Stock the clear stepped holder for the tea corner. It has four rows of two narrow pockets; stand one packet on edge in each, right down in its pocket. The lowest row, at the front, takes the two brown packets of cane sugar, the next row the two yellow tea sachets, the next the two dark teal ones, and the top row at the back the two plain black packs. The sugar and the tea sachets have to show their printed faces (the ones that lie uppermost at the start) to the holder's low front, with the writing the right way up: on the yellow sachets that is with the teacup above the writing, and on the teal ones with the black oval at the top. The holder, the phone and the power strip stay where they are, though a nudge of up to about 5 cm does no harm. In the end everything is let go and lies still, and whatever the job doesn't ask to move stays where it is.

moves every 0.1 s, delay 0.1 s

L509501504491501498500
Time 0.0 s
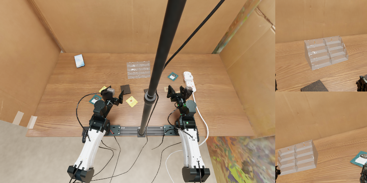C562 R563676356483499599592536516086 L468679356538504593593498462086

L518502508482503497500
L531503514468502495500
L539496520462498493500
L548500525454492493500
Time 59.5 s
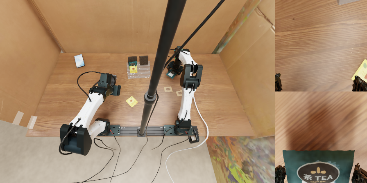C562 R574713416502599517580508441068 L458694363512580559598500480076

R419467476527473492500
R425470476528474488500
R430473477528476485500
R434474479529478482500
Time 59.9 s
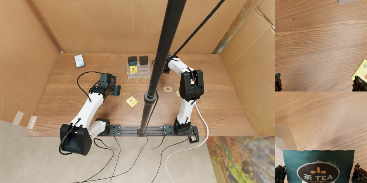C562 R543696412495584554594522475068 L458694363512580559598500480076

R437473481530481479500
R453483483523486480500
R469494485517491481500
R490507491508497485500
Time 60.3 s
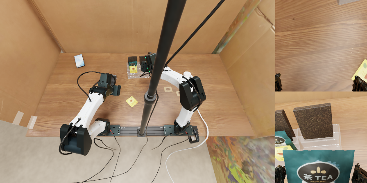C562 R519682408488561579599513505068 L458694363512580559598500480076

R503513495503501488500
R506515496500502492500
R504515496499501494500
R502516495499501495500
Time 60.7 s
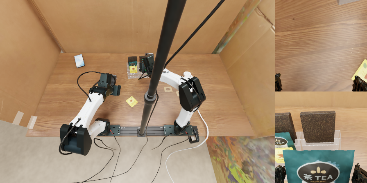C562 R518680408492557582600505507068 L458694363512580559598500480076

R501515495499500496500
R501513496498500497500
R500509498
R500506500
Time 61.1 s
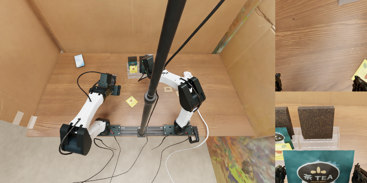C562 R518683407493557582600502507068 L458694363512580559598500480076

R500506500
R499506500
R499506500
R500506500
R500506500
R500505500
R500504500
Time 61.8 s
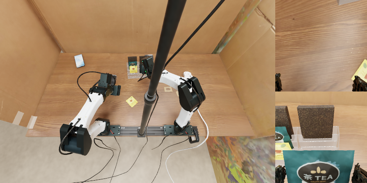C562 R518683407494558581600501507068 L458694363512580559598500480076

hold
hold
hold
R501503506502501499500 L510507498491494495500
R502506513505501499500 L521514496482489490500
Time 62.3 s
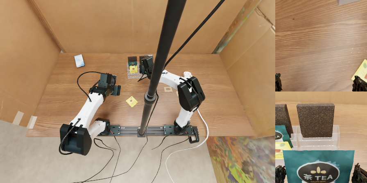C562 R518684407494557582600501507068 L459694362512581557598499481076

R503507526511501498500 L534519494471476484500
R506507535515501497500 L542522492464466480500
R508506542519501496500 L547520492461456482500
R510506545521501496500 L550519491459451484500
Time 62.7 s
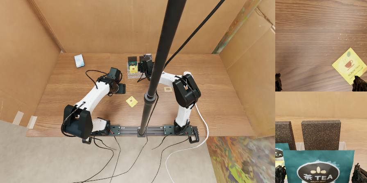C562 R516685416491543590600503508068 L469699358512595530599487502076

R505506542520501497500 L551521490458450489500
R500507538518501498500 L550523489458449493500
R501519522509501497500 L537527492469461495500
R504526511502501497500 L524530494480472497500
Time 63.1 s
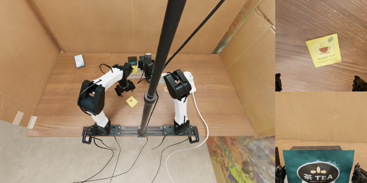C562 R516690428492522597600502508068 L484705356513599494586492550076

R506518504 L512527495489483498500
R507513501 L507526495493491499500
R504510499 L503521491494495500500
R500509498501500499500 L499518487493497501500
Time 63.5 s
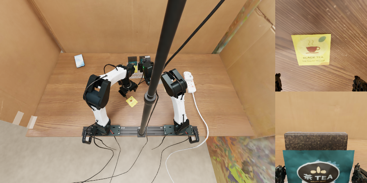C562 R516697429492521597600500508068 L489710358518598489576493565076

R500507499 L498516486493498501500
R501507500 L498515487493499501500
R502512501 L498515486493499502500
R502515501 L497515487493499502500
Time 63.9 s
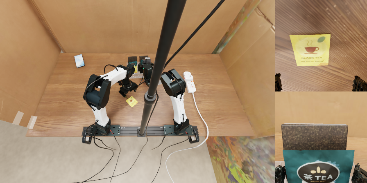C562 R516699429492520598600500508068 L489711357518598488575494566076

R502518500 L498512489494499501500
R502518499 L499507494497500501500
R502516499 L500503497
R502518498
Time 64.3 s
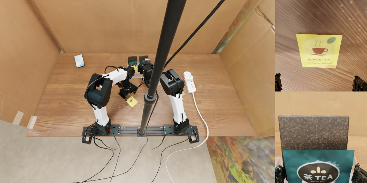C562 R516702429492517598600500508068 L488714354517597483575499567076

R502518498497500498500
R502518497496500498500
R502519497495500498514
R503519497495500498511
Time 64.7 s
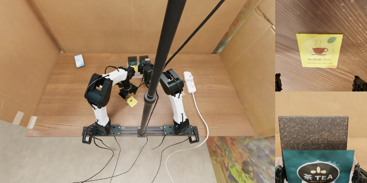C562 R516702429492517598600500508072 L489714354517597483575499567076

R502510498497500499507
R501493500
R501483492501500502500
R501477483502501503500
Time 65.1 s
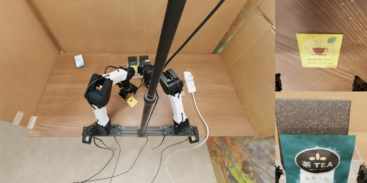C562 R516705428492520598600499508079 L489714354517597483575499566076

R509474466497499502500
R516469455493498501500
R533464446487498501500
R543461442484497502500
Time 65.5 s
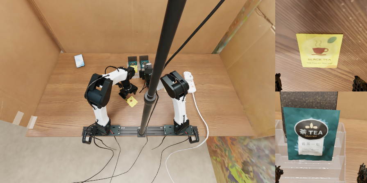C562 R523705412493536593599493510079 L489714354517597483575499566076

R547463439482496503500
R548466440482496504500
R544470439482495505500
R541474438482494506500
